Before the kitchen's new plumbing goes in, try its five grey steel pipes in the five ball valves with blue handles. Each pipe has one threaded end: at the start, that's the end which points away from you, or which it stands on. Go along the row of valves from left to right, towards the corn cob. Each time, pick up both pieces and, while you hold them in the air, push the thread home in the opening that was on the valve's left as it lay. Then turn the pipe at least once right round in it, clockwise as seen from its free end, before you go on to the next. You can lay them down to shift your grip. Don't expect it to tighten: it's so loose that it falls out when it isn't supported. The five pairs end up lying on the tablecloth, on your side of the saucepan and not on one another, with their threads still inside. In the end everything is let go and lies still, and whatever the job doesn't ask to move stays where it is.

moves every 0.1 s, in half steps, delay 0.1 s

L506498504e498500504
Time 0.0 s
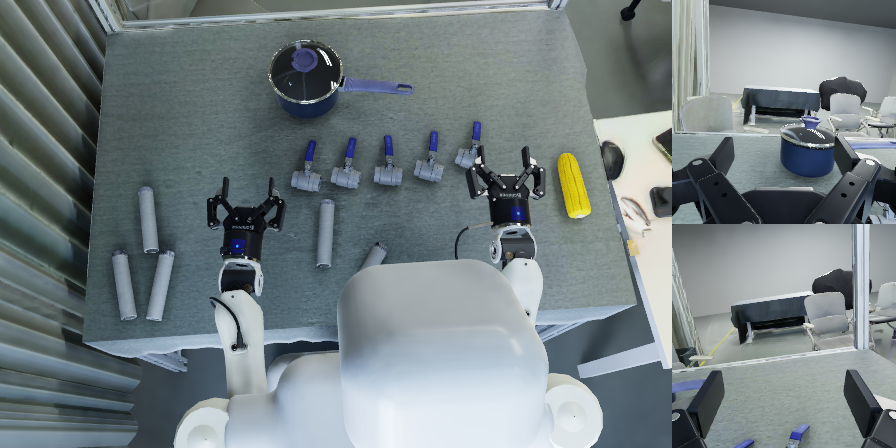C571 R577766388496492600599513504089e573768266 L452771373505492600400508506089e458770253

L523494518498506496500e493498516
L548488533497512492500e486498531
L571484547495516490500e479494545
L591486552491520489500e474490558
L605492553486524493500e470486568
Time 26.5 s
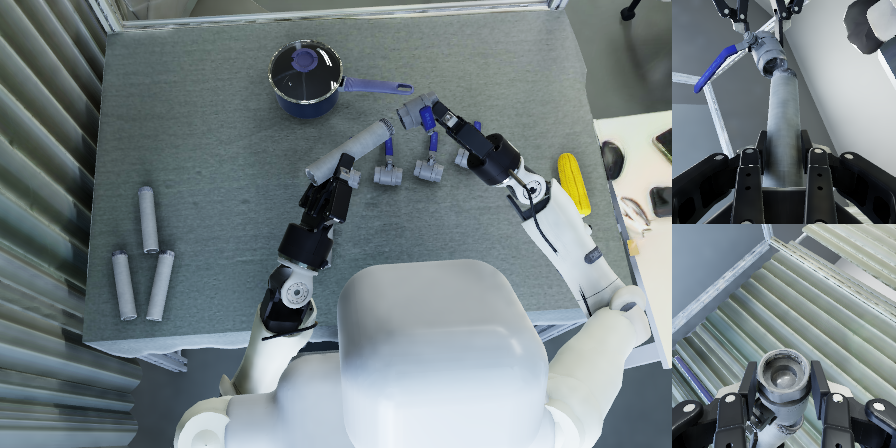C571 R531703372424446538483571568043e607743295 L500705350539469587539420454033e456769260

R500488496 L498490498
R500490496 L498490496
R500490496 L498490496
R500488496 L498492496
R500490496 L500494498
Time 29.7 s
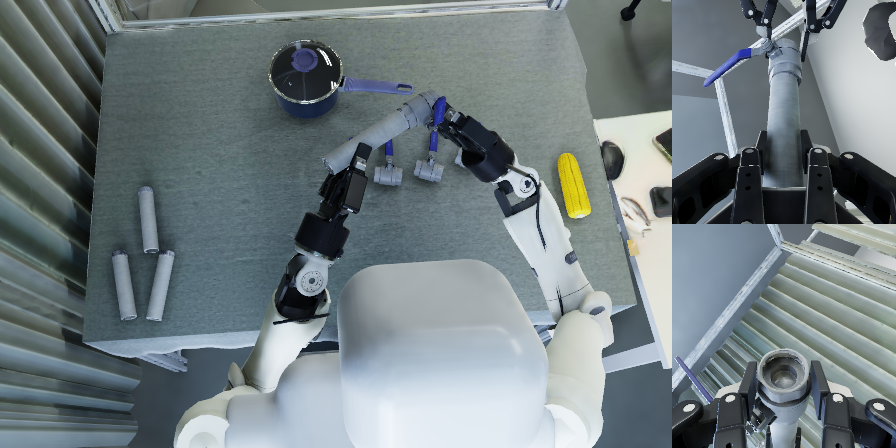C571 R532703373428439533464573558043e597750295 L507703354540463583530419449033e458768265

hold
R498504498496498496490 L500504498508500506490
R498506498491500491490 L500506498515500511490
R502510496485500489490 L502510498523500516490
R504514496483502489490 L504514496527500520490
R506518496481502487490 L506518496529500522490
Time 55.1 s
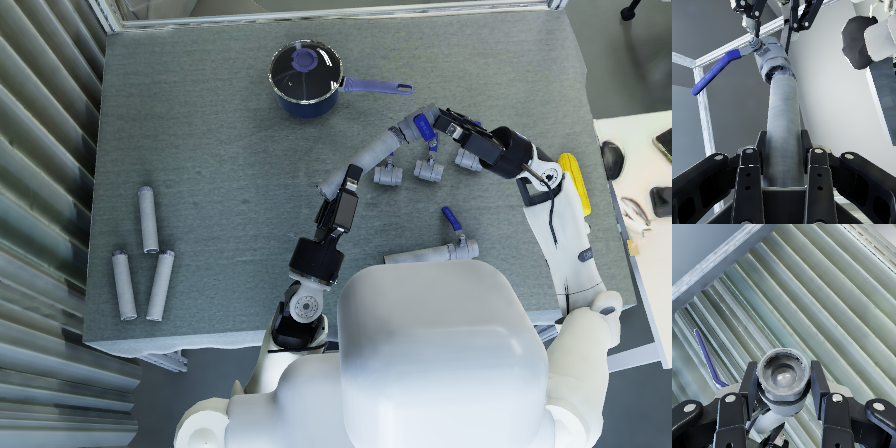C571 R532700365415450517479561576043e599748296 L504705346537472589524411462033e460769258

R502504502 L506494500
Re492506499 L504496500e497500508
L504492498
Re490508499 L502496498e498500506
R500502502498496502490 L504494500502502500490
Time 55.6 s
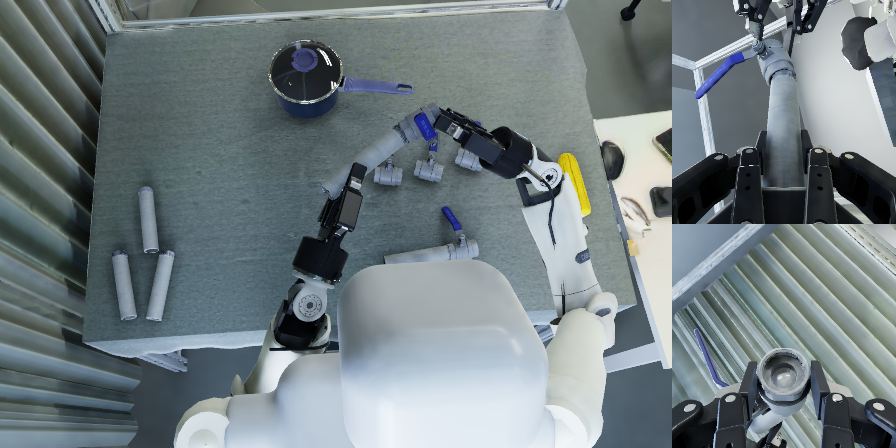C571 R532701365415450517479562576043e597749296 L505704345537472589524411462033e460769259

R498504504496492506490 L506496502502504498490
R498504506491486509490 L508498506504506496490e508500497
R496506506489482513490e459512511 L507502508504506496490e508500495
R496506504494490508490e460516505 L504502506
R496504506494492508490 L502502506502502498490
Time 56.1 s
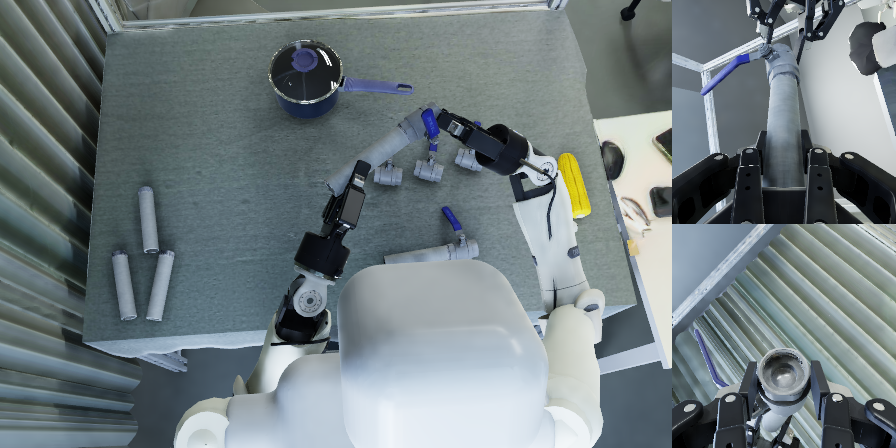C571 R531702366417445512468564570043e592750298 L506704347539469587521411459033e461769259

R498506506491488509490 L503506510502504496490
R496504504494490508490 L501504508
R496502500e478508503 L500504504
R498500496e482508501
R498500496
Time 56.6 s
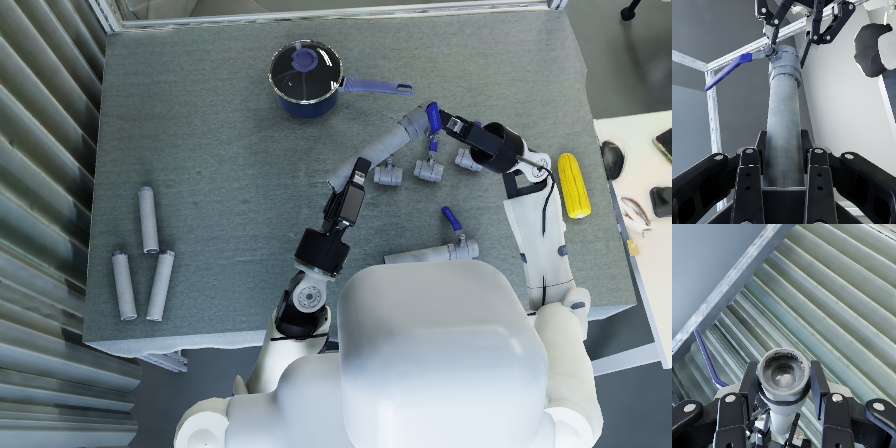C571 R531702367419442511461565565043e588751299 L506704348540467585519412457033e461769259

R496500496
R496500496
R498500496
hold
hold
hold
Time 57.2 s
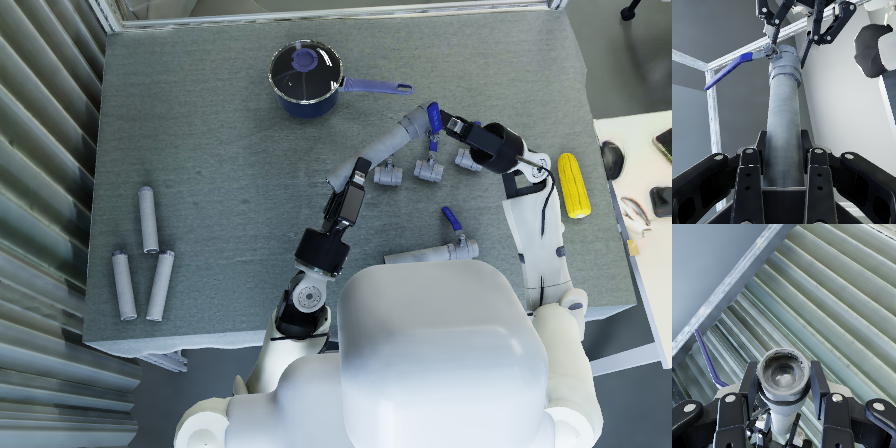C571 R532702367419442510461565565043e588752298 L507704348540467585519411457033e459769259

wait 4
R496504498494498496490 L500506500508500506490
R496508498489500491490 L498508498515498513490
R498516496485500487490 L500516496521496517490
R502522496481500487490 L502520494525496520490
R502528494479500487490 L505526492527496524490
R505530492477502486490 L507526490526494528490
